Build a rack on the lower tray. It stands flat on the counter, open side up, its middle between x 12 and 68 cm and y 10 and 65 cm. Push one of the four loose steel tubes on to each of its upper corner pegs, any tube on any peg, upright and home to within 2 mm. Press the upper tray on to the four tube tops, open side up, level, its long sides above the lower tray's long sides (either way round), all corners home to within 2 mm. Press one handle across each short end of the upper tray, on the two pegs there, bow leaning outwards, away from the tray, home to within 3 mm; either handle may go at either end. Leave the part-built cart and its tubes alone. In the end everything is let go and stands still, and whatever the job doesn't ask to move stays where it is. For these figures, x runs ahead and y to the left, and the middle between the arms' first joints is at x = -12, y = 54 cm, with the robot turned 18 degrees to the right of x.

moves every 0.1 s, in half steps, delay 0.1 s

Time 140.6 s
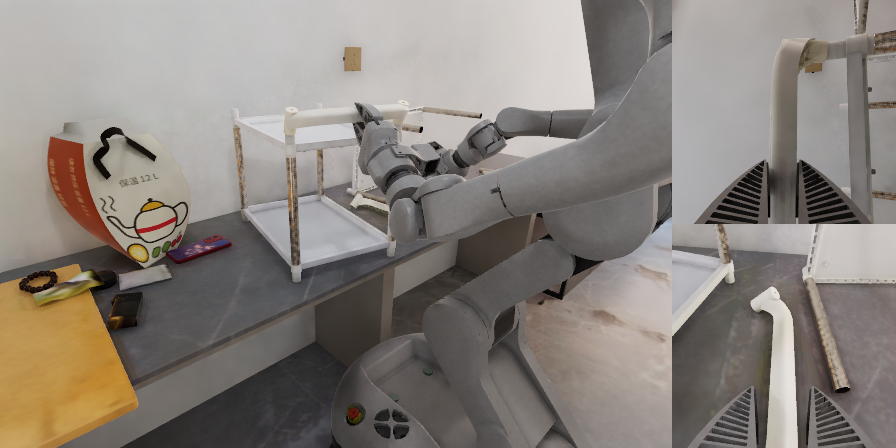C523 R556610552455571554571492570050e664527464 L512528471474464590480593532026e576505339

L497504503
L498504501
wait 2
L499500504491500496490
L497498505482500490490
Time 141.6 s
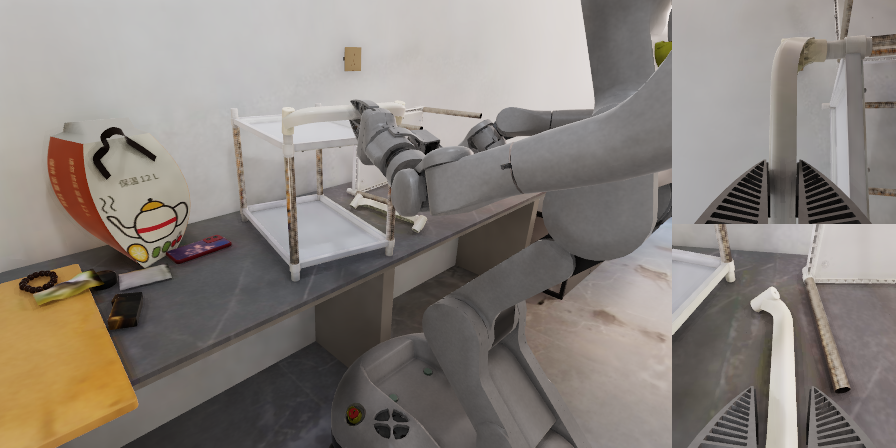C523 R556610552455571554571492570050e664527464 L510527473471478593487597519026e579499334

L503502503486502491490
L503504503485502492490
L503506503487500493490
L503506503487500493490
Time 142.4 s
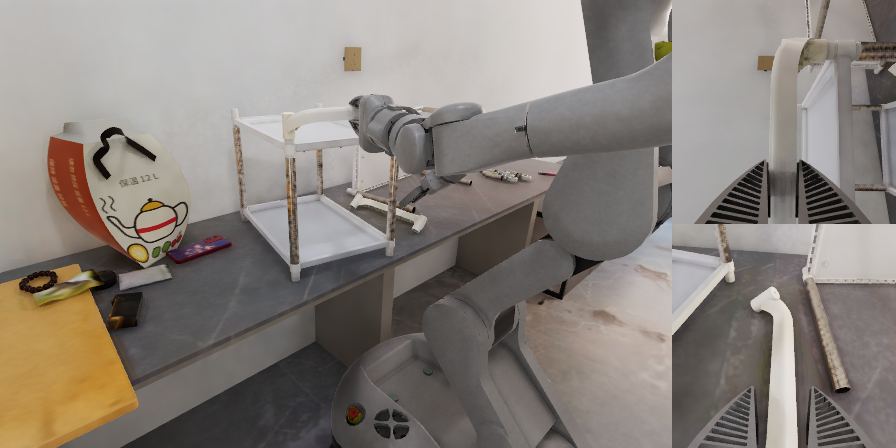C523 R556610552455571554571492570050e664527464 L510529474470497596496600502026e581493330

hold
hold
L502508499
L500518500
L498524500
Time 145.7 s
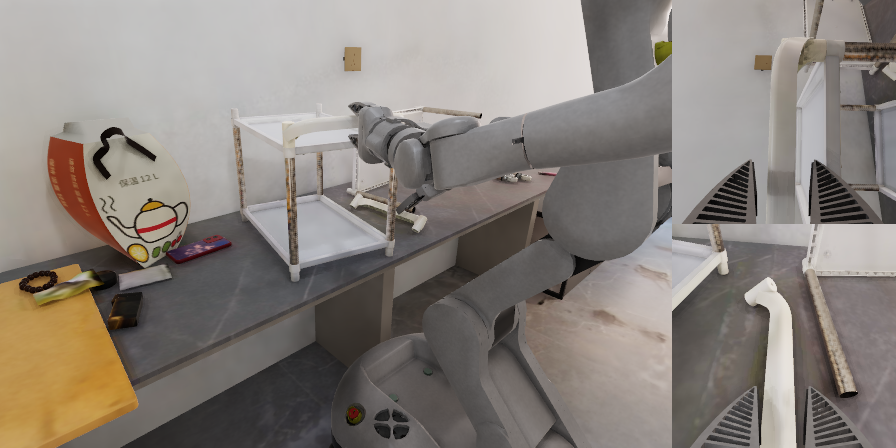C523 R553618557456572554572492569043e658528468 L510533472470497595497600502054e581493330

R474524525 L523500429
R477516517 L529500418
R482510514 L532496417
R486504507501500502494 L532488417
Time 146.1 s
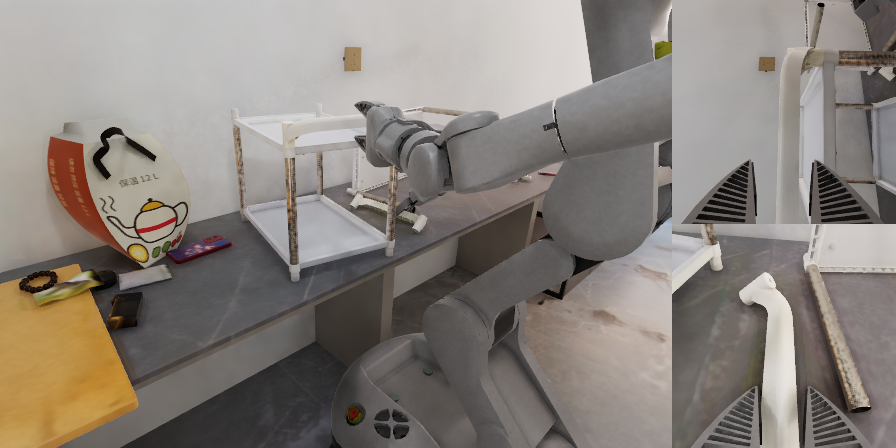C523 R550623562456572554572492569042e653529471 L513531459470496595497600503054e584483326

R491500502501500502494 L531482419
R492498498500500500461 L520490451
R495498497500500500464 L510500484
R497498497500500500466
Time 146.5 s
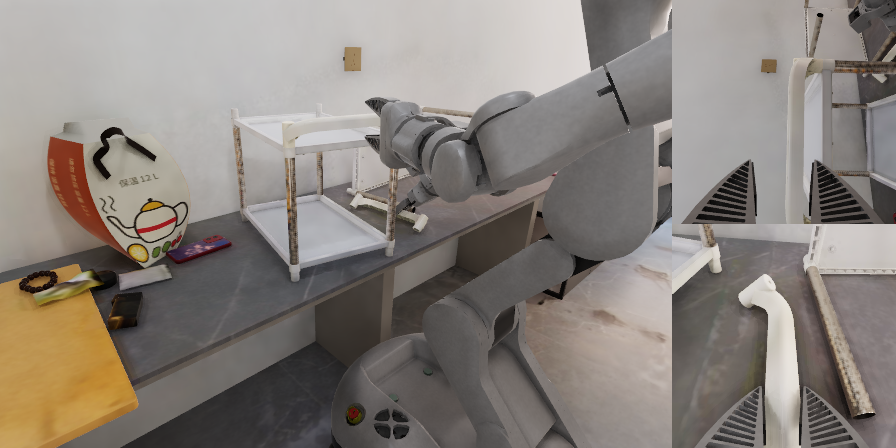C523 R549623562456571554572492569034e652529471 L517529447470497595498600502054e587472322

R497500497500500500466
R497498497500500500466
hold
hold
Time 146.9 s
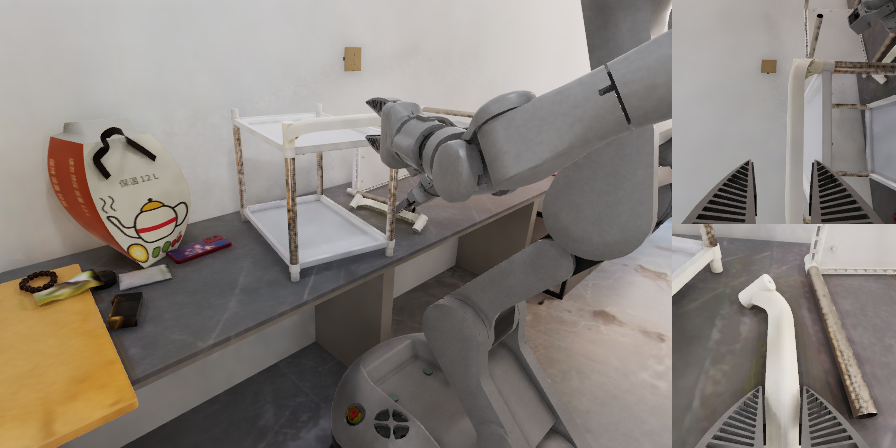C523 R549623562456571554572492569034e652529471 L517529447470497595498600502054e587472322

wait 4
R500470500
R500438500
R509422504503498497490
R514418503508496494490
R519410506517492490490
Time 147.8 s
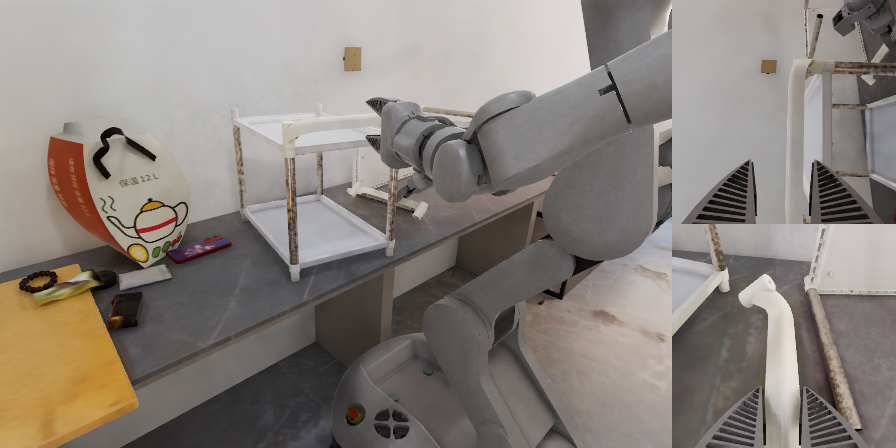C523 R548610562456571555571490570034e655529471 L518529447471497596498600502054e587472322

R523402507524490485490
R527394508531486481490
R523390505534482479490
R517384506537480484490
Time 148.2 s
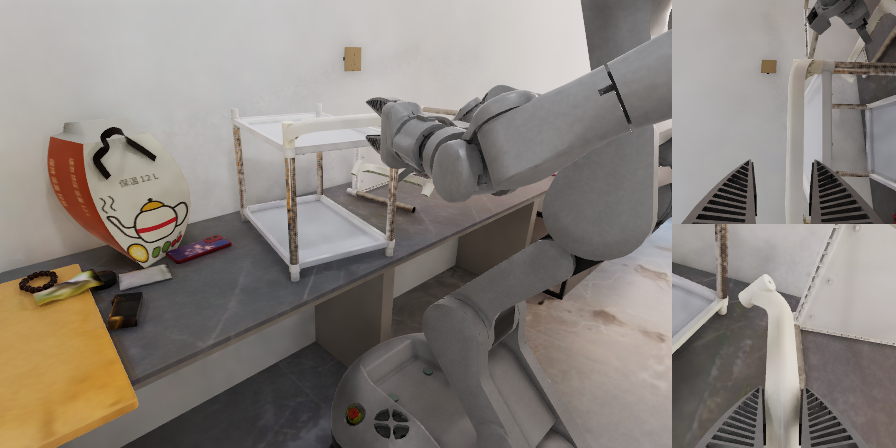C523 R552589564458565564563470572034e661528473 L518529447471497596498600502054e587472322

R511378505539478491490e559484522
R504374499540476497490e574474525
R496378489538472503490
R488376491540470505490
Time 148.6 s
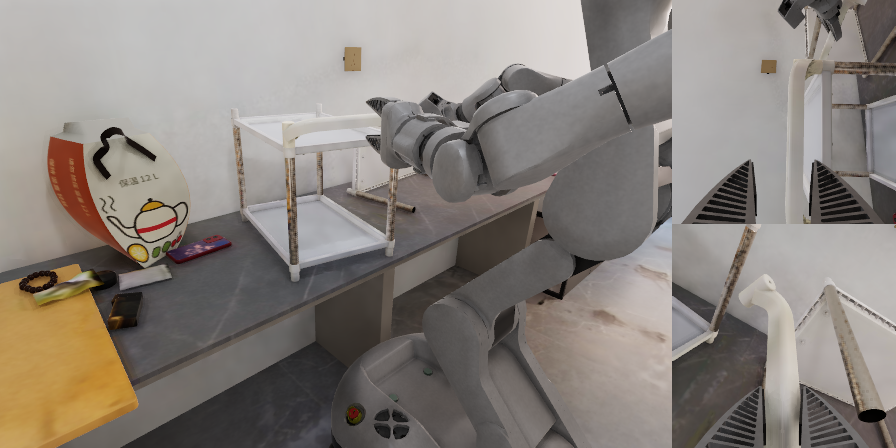C523 R553563565450547573550447569034e673524479 L518529447471497596498600502054e587472322

R484376490540470505490
R470388489536470504490
R460400489533470501490
R440416492529470499490
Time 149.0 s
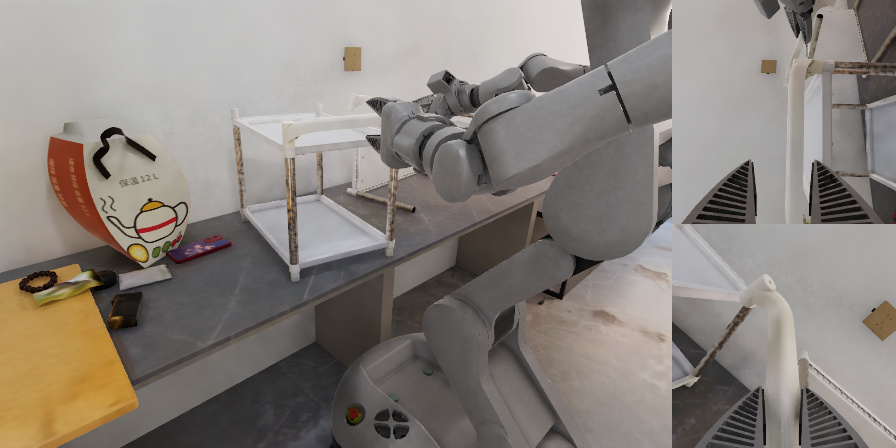C523 R548539563434526571539431561034e685515490 L518529447471497596498600502054e587472322

R427422497529472499490
R411436502526474496490e463496555
R400448506524476493490e442506554
R387458509520478492490
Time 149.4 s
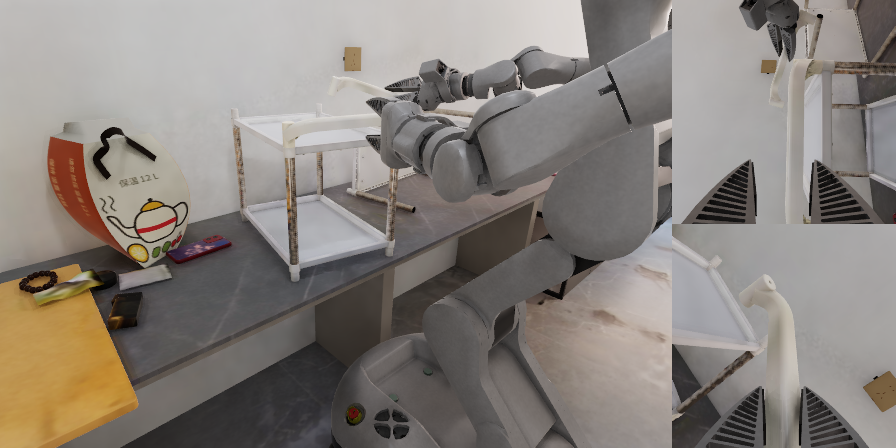C523 R532527561422517560525420554034e683511502 L518529447471497596498600502054e587472322

R380458513519480490490
R376454514521480490490
R378454515521480490490
R376456512518478492490
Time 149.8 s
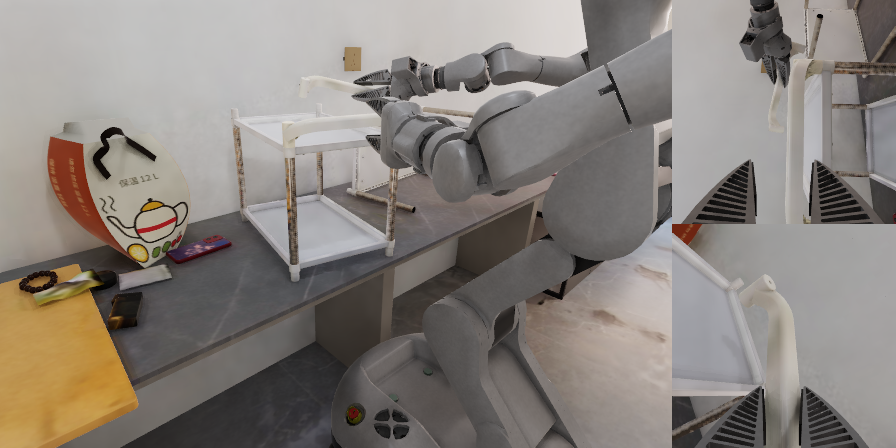C523 R510524561415517550509412547034e667512513 L518529447471497596498600502054e587472322

R375454510518478492490
R375456508521478490490
R375456506521478490490e398478534
R381458507518478492490e400476526
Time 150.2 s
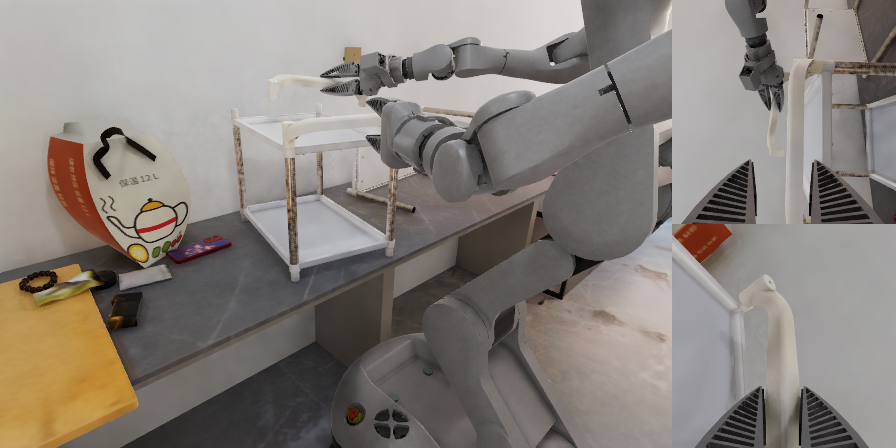C523 R486519562410519538495407535034e648508522 L518529447471497596498600502054e587472322

R385470502514480491490
R404480508512484493490
R421482514511488496490
R446500520507492497490
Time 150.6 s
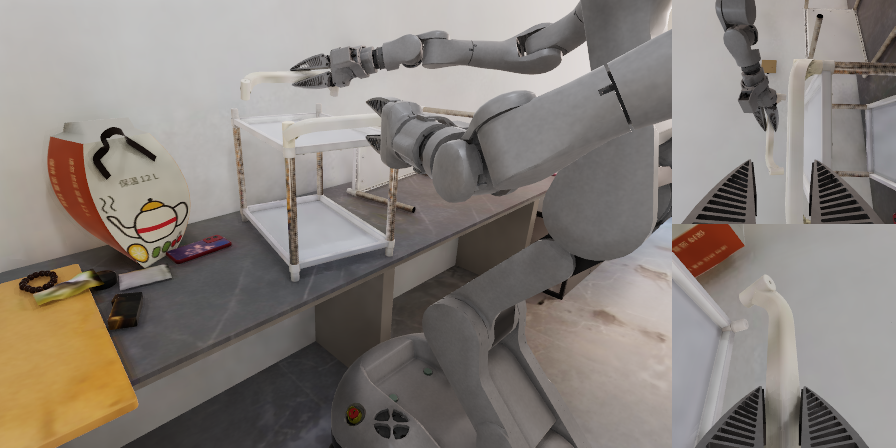C523 R465515563407521529486404525034e631504526 L518529447471497596498600502054e587472322

R462512522502494499490
R475522527
R482526527
R490516516
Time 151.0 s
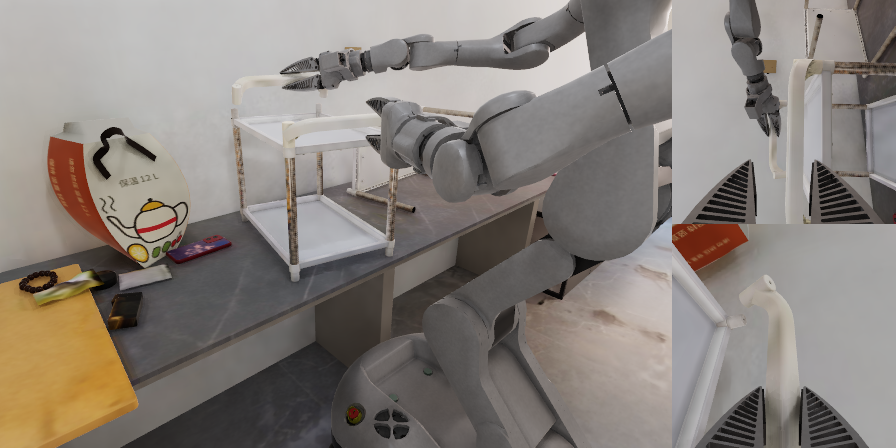C523 R458518568406522526484404522034e624501526 L518529447471497596498600502054e587472322

R495504505
hold
hold
hold
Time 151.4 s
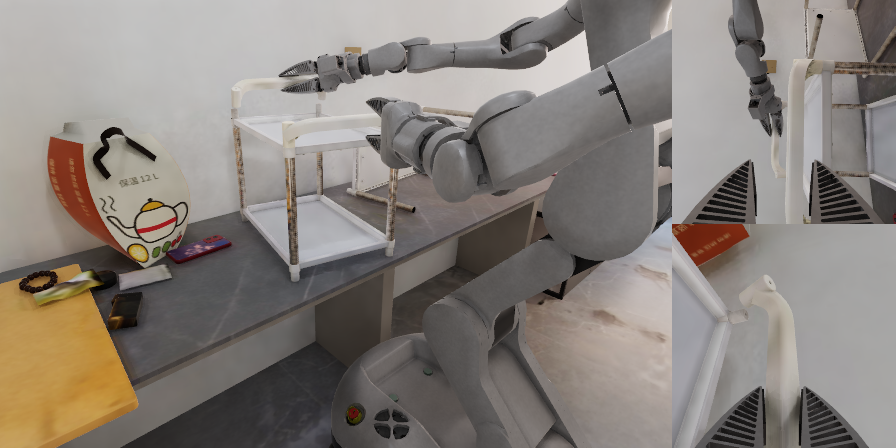C523 R458520570406522526484404522034e622501525 L518529447471497596498600502054e587472322

R497506505
R495512513500502502490
R492516517
R492518515498500501490
R493514513
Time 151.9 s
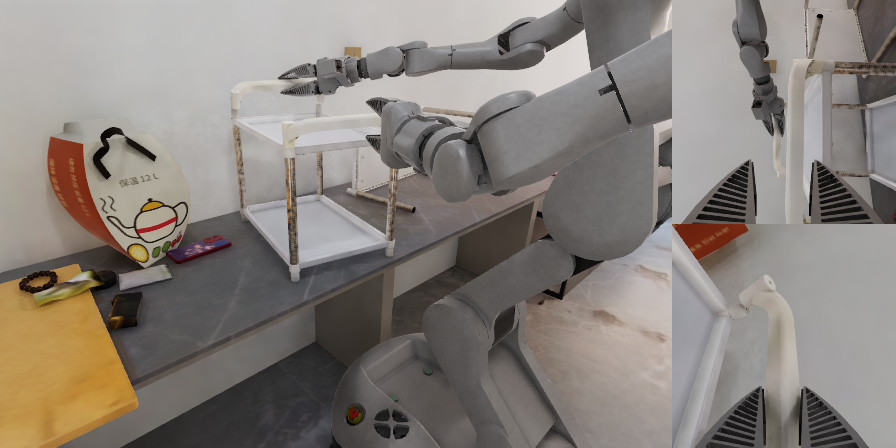C523 R456522572406521527485404523034e620501525 L518529447471497596498600502054e587472322

R493508511
R494504509
R494504507
R496506507
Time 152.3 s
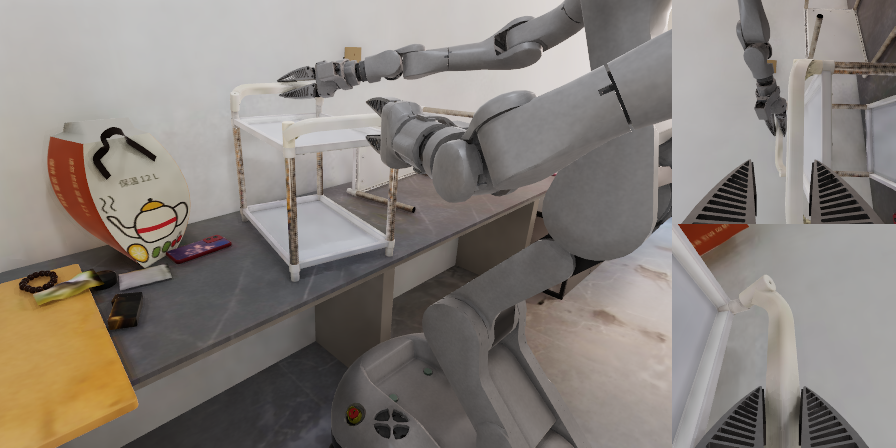C523 R455524575406521526485404523034e618500524 L518529447471497596498600502054e587472322

R497506505
R497506505
R497504503
R497506505
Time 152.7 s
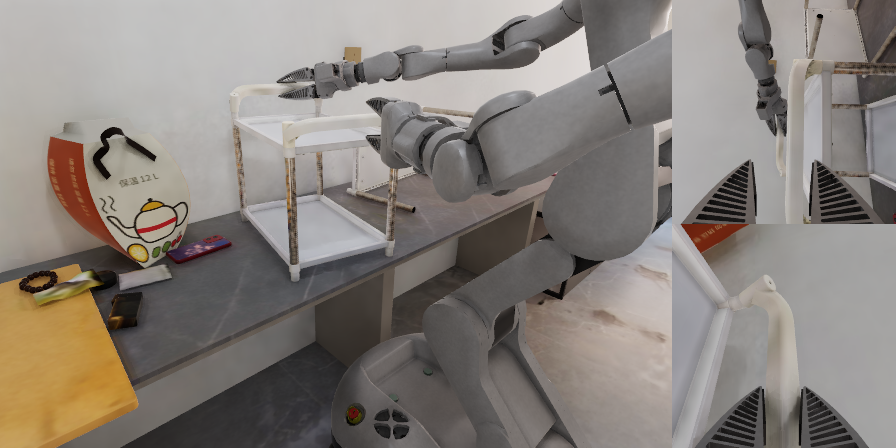C523 R455525576406521526485404523034e617500524 L518529447471497596498600502054e587472322

R497506505
R499506504
R501504502
R501504502
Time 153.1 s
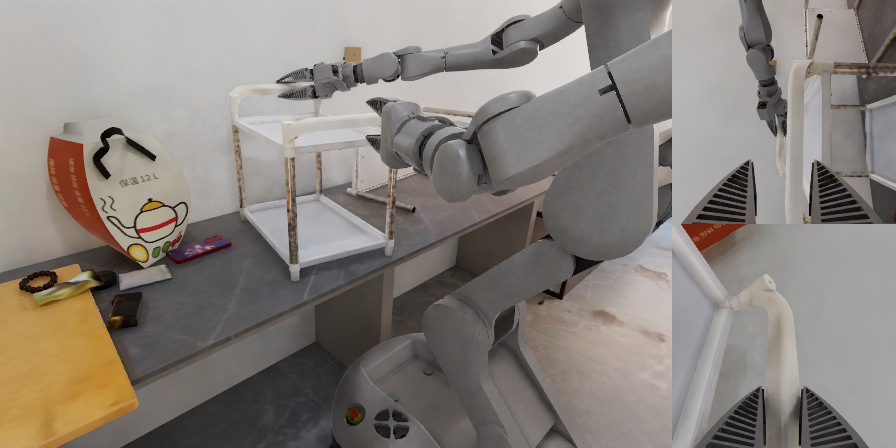C523 R454525576406520526486404523034e616500523 L518529447471497596498600502054e587472322

R501504502
R501504502
R502504500
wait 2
R499504504491502496490
R499506506482502490490
R496504507480500489490
R494498507483500492490
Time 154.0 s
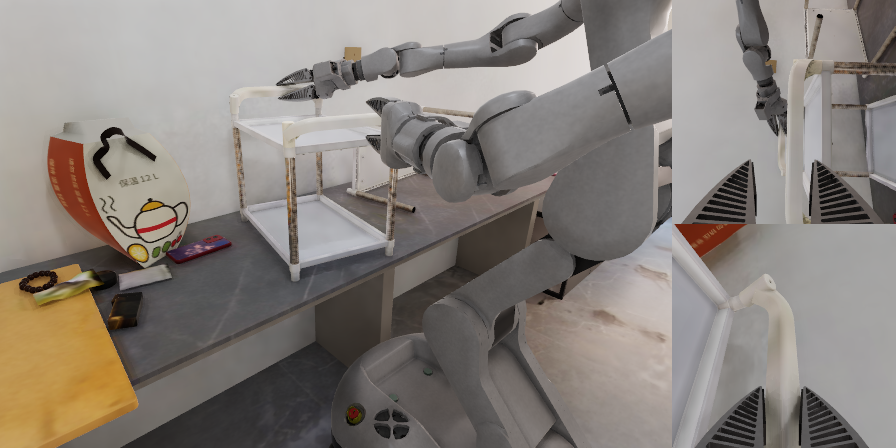C523 R454527577407527525481407531034e614498524 L518529447471497596498600502054e587472322

R494498507483500492490
R495500505483500492490
R495500505485500492490
R495502503487500493490
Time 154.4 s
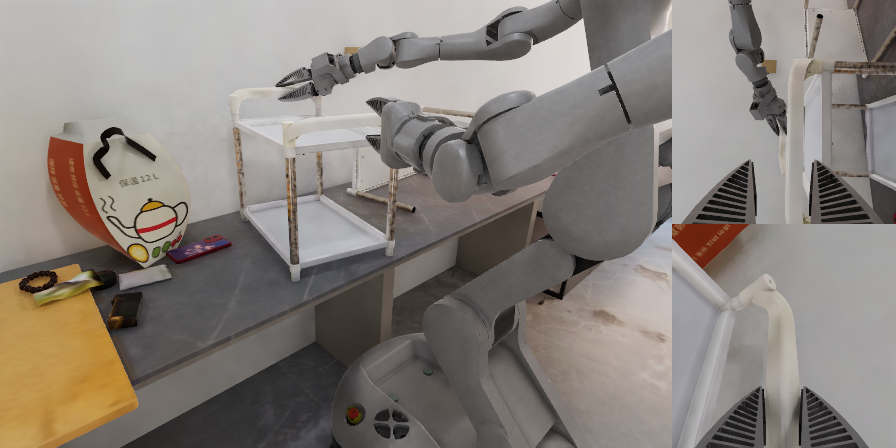C523 R454528578409535522476412542034e611495525 L518529447471497596498600502054e587472322

R495502503489500495490
R496504501489498495490
R496506501489500495490
R496508501491500496490
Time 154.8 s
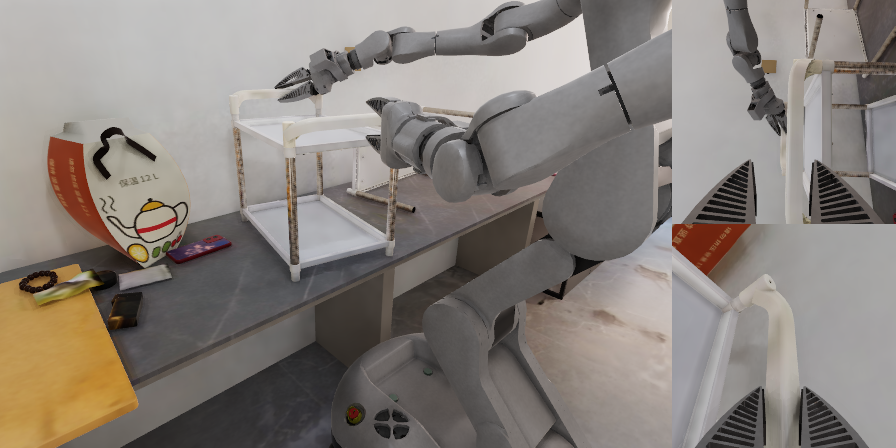C523 R453529579411541518472417548034e607492525 L518529447471497596498600502054e587472322

R496502499495500497490
R498496500
R498494500
R498494500
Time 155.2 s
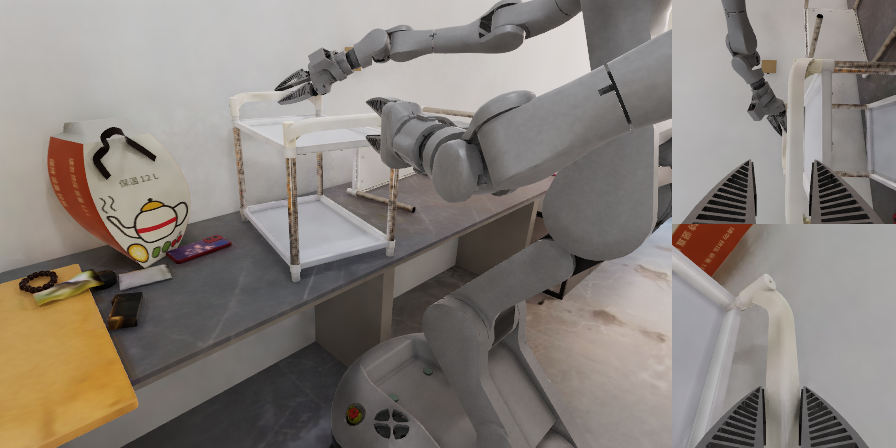C523 R453530579412543517470419551034e605491524 L518529447471497596498600502054e587472322

R498494500
R498494500
R498494500
R498496500
R498496500
R498496500
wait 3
R500508500
R502520500
R504528499499500498490
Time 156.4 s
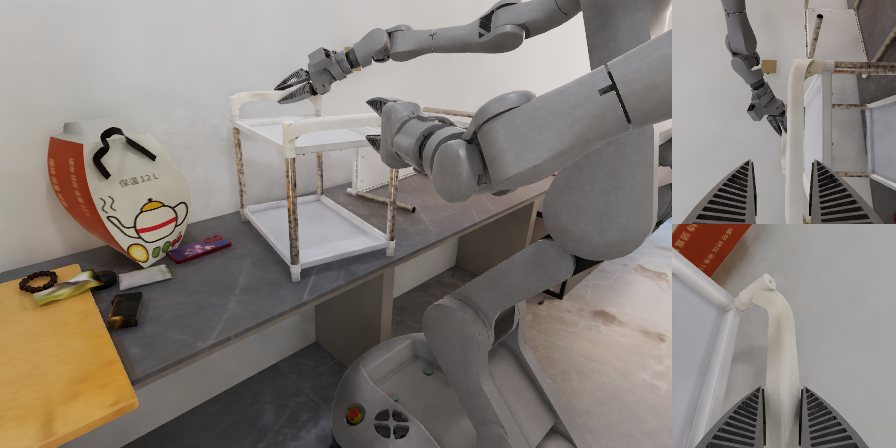C523 R453530579411543517471419551034e605491524 L518529447471497596498600502054e587472322

R507536497499500494490
R507536497499500494490
R507530497
R509530496
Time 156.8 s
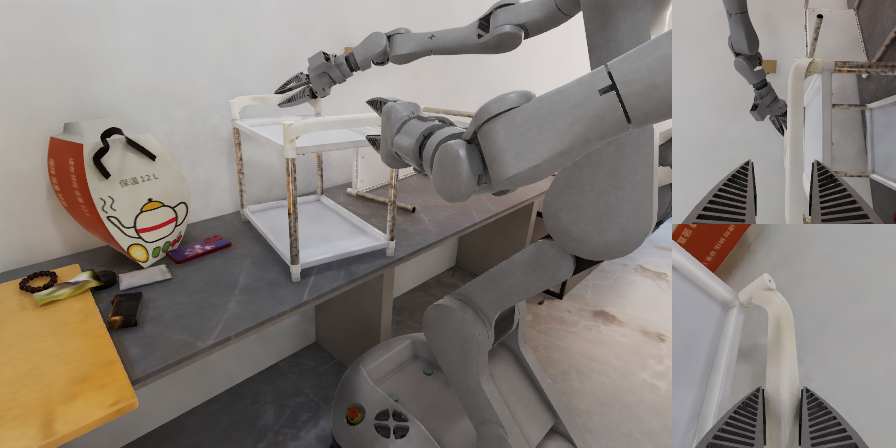C523 R453533579412544517470420552034e604491523 L518529447471497596498600502054e587472322

R511534496
R511538496499498494490
R513542497499498494490
R513538497499500494490
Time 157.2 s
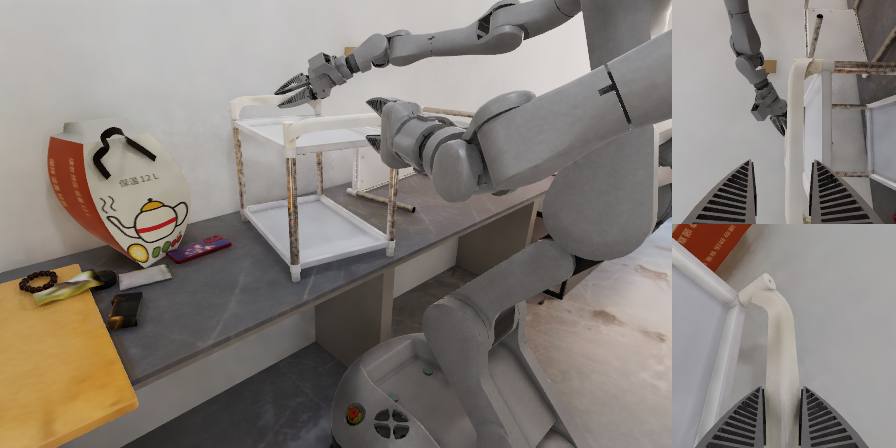C523 R453534579411543517471420552034e604491523 L518529447471497596498600502054e587472322

R511530496499500494490
R511532496499500494490
R511532496499500494490
R511532496499500494490
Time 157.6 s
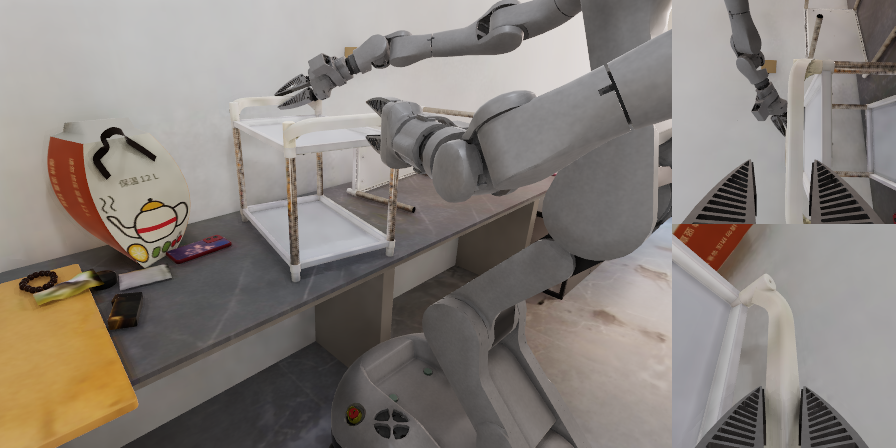C523 R453534579411543517471420552034e604492523 L518529447471497596498600502054e587472322

R511532498499500494490
R511532498499500494490
R511530496499500494490
R513530497499500494490
R513532497499500494490
R511532496499500494490
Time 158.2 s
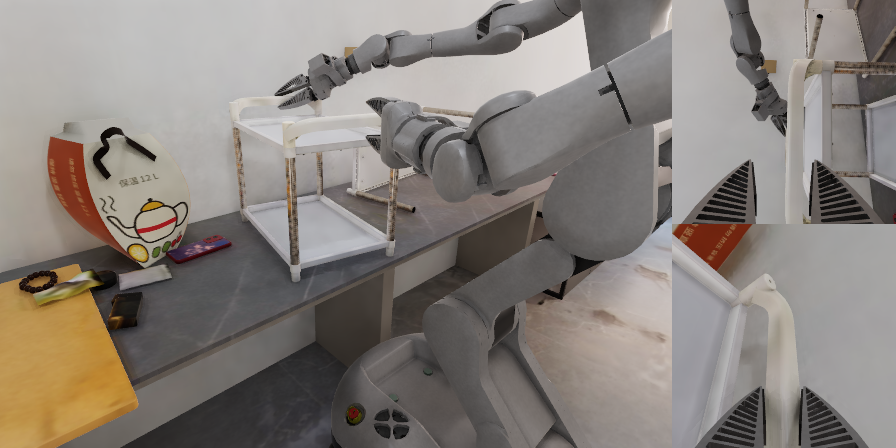C523 R453534579412543517470420552034e604492523 L518529447471497596498600502054e587472322

R511532496499500494490
R511532496499500494490
R507516497499500496514
R502502499500500500513
R500502498500500500521
R502502500500500500512
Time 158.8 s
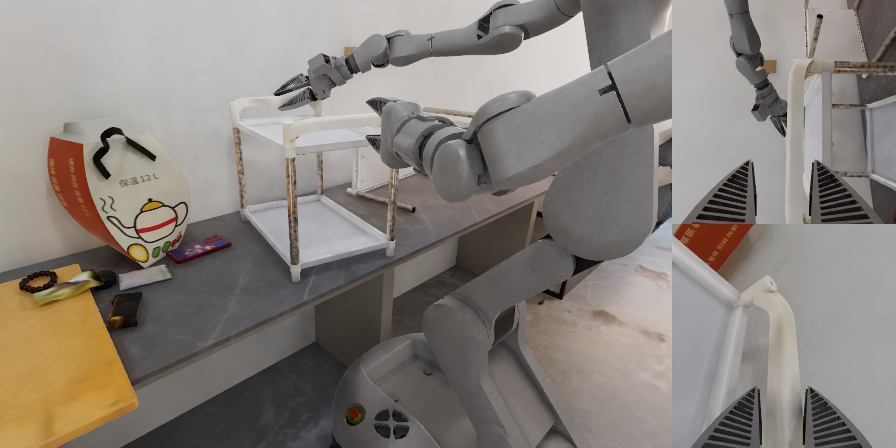C523 R453534578412544517470420552046e605492523 L518529447471497596498600502054e587472322

R528492496500500500506
R553480492
R575482497
R577482497
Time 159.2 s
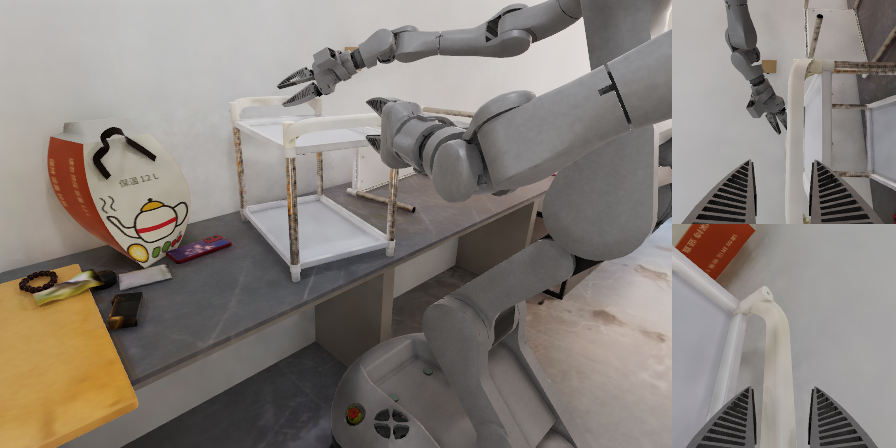C523 R458529576411542516471419551054e613494527 L518529447471497596498600502054e587472322

R573476496
R569472493
R567468495
R567468495
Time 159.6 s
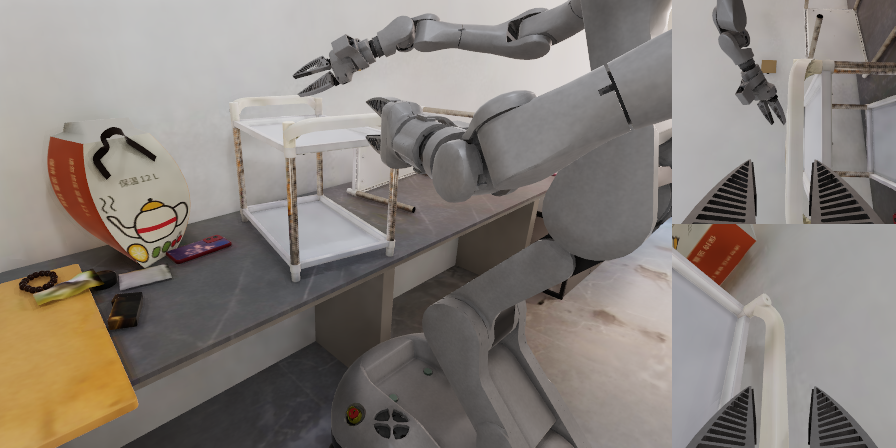C523 R470521574411542516471419551054e627496531 L518529447471497596498600502054e587472322

R543486500
R520506503
R508512502e499508494
R506510501e497508493
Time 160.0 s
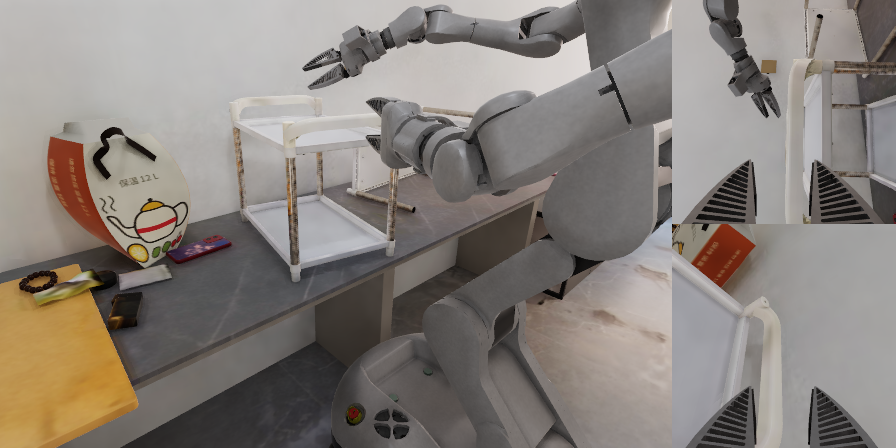C523 R477517574411543517471419551054e634495533 L518529447471497596498600502054e587472322

R500510498
R500504500
hold
hold
hold
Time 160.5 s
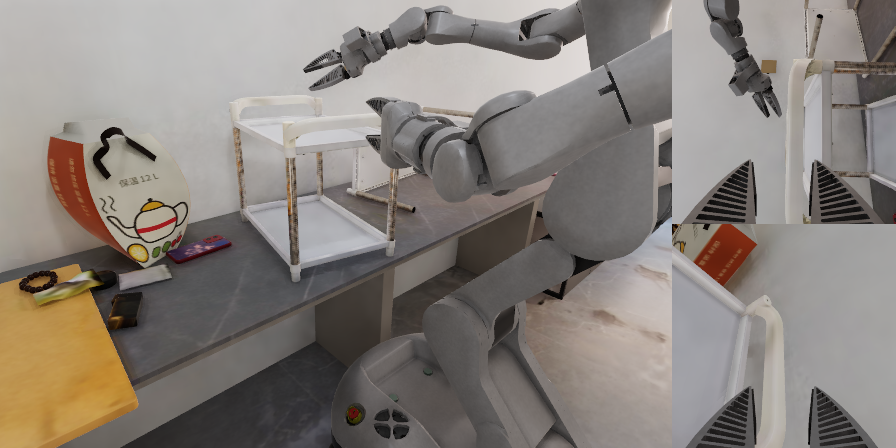C523 R477518574411543517470420552054e634496533 L518529447471497596498600502054e587472322

hold
hold
hold
hold
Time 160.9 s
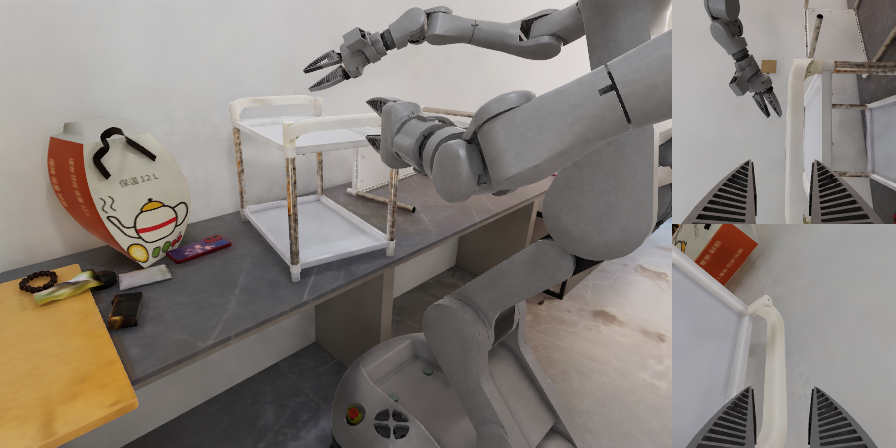C523 R477518574411543517470420552054e634496533 L518529447471497596498600502054e587472322

hold
hold
hold
hold
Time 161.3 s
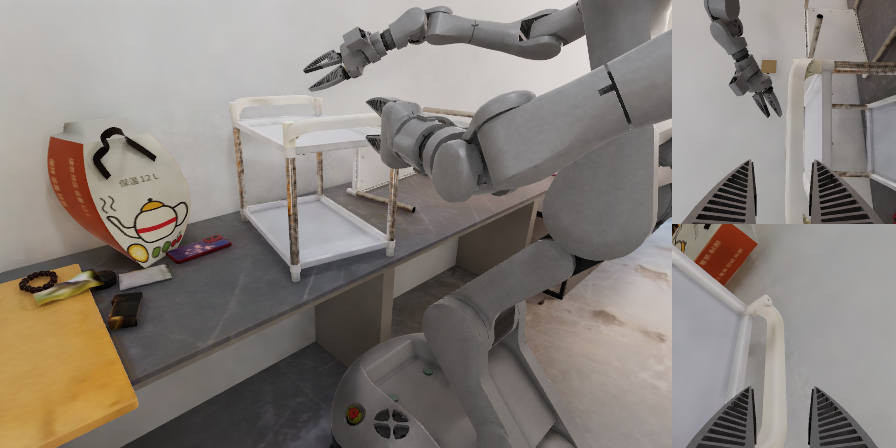C523 R477518574411543517470420552054e634496532 L518529447471497596498600502054e587472322

hold
hold
hold
hold
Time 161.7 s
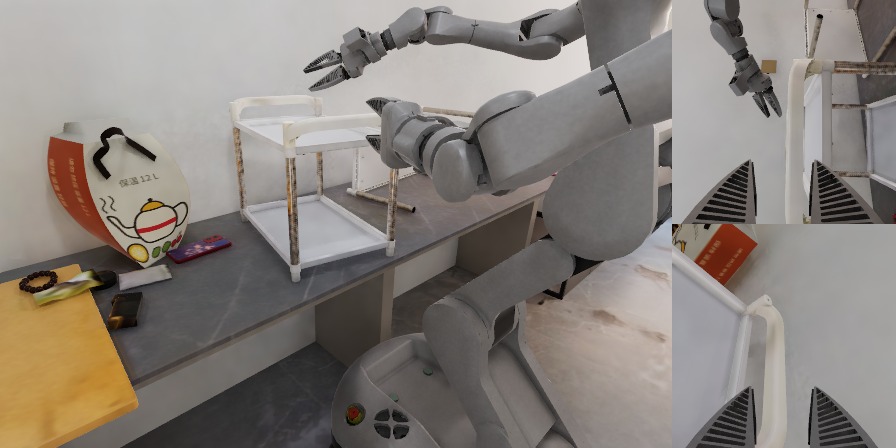C523 R477518574411543517470420552054e633496532 L518529447471497596498600502054e587472322

hold
hold
hold
hold
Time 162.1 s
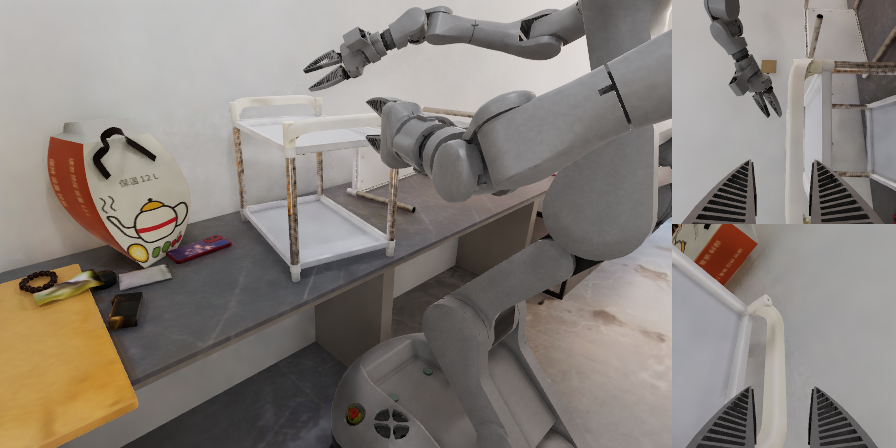C523 R477518574411543517470420552054e633496532 L518529447471497596498600502054e587472322

done
